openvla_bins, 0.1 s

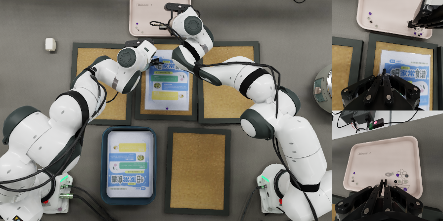R 13 -407 1278, -25 -27 93, 97 -2 25, 9. L -81 -226 1266, 17 -12 98, 98 -9 -18, 0. Camera 1267, 0 -9 -100

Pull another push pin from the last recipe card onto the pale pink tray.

128 128 128 128 128 128 74 128 128 128 128 128 128 0
